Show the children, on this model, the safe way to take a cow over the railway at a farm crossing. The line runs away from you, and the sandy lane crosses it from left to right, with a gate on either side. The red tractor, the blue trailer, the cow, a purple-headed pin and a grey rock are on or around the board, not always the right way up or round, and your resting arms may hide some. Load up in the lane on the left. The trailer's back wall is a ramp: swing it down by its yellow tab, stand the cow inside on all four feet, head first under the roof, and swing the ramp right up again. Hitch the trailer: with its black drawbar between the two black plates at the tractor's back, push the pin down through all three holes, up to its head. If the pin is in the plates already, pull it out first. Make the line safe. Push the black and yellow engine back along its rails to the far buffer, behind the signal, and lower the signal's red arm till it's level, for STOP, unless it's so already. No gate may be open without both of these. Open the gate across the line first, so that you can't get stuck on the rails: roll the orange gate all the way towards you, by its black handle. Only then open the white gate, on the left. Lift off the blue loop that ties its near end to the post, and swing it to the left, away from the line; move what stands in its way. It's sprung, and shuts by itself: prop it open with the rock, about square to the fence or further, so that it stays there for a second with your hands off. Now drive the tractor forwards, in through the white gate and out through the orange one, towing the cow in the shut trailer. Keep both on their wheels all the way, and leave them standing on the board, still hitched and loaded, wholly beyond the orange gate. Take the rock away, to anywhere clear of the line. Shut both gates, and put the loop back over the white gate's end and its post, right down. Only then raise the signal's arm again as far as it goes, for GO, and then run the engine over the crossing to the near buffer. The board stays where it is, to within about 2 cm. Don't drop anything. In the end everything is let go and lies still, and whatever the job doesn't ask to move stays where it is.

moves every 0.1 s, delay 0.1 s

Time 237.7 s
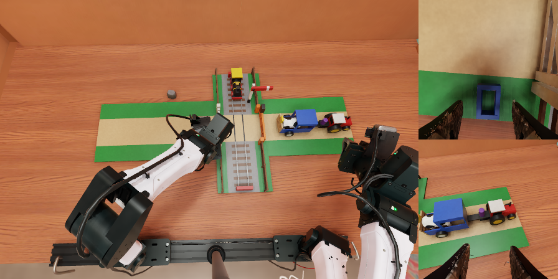C571 R602654299515558580598500482037 L501692306498594534599498511051

R503500498 L492521489494502501500
R503500498 L493517488494502501500
R503500498 L493513488494502501500
R503500498 L498506493497503501500
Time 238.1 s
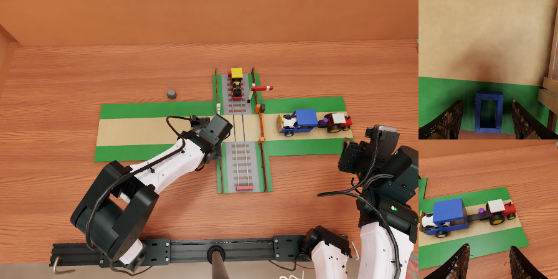C571 R602654299515558580598500481037 L501695306498594533599498511051

R503500498 L503500498501503501500
R502500498 L503500498501503501500
hold
L500501497
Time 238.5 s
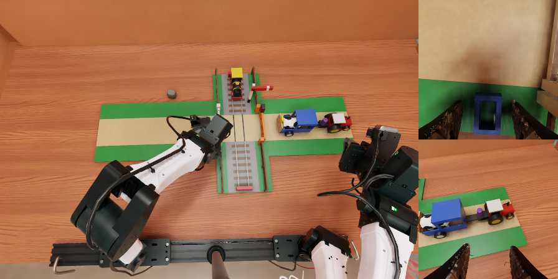C571 R602654299516558580598500480037 L501695307498594534599498511051

L501501497
L501501496
L501501496
L501501496
L500501497
L501501497
L500501497
L500501497
L500501497
L500501497
L500501497
L500501497
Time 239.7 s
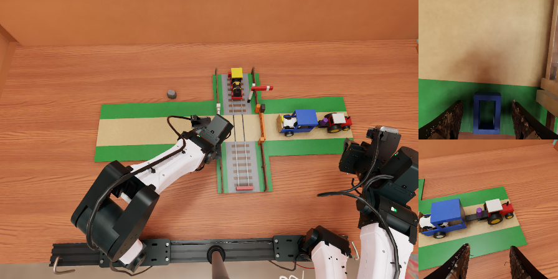C571 R603654299517558580598500479037 L501695307498594534599498510051

L499501497
L499501498
L498501498
L498501498
L498501498
L498501498
L498501498
L498501498
L498501498
L498501498
L499501498499500500466
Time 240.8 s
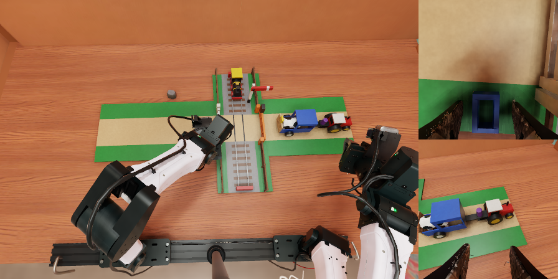C571 R603654299517558580598500479037 L502695306498594534600499509051

L499501498499500500466
L499500499500500500484
L499500499500500500493
L499500499499500500493
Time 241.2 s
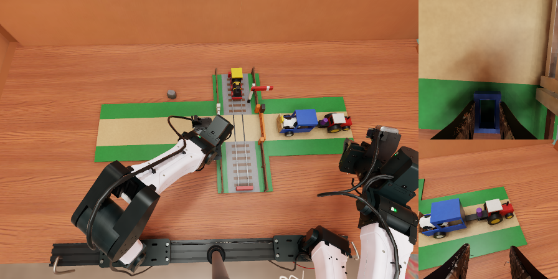C571 R603654299517558580598500479037 L502695306498594534600499509025

L499500499500500500493
L503485498500499497490
L506470497500499495490
L509452502500500495490
L516437511503501495490
L528431523505502493490
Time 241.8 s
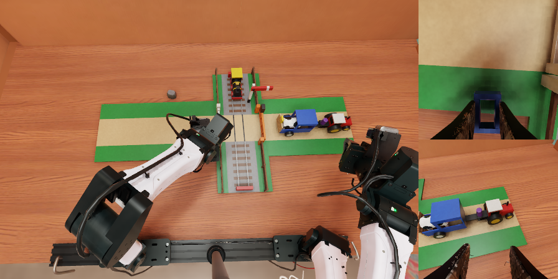C571 R603654299517558580598500479037 L500690304495595530600502509025

L534432528504503494490
L537442528503504494490
L537458525502504495490
L526488512499503498490
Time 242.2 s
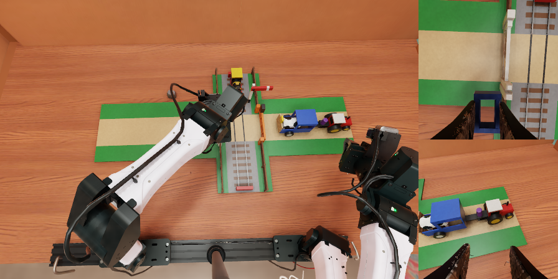C571 R603654299517558580598500479037 L508668312500594535600498506025

L517505504498502499490
L510511500
L508510500
L507510500
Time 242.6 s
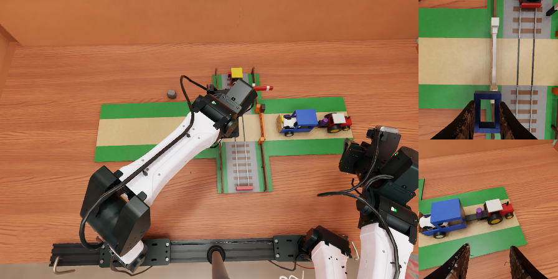C571 R603654299517558580598500479037 L513667314500594535600498504025

L506513498498500500490
L504517496497500501490
L504518496497500502490
L502515496497499502490
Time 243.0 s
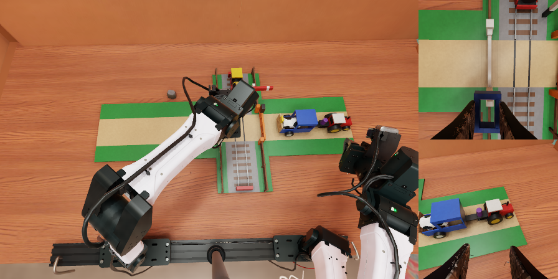C571 R603654299517558580598500479037 L514669315501593535600497503025

L501511498
L501509499
L500508499
L500508499
L500508499
L500508499
L500508499
L500508499
L500507499
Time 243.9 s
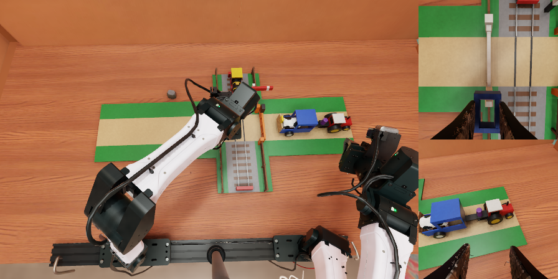C571 R603654299517558580598500479037 L515671314501594534600498503025

L500506499
L500504499
L500502499
L500502499
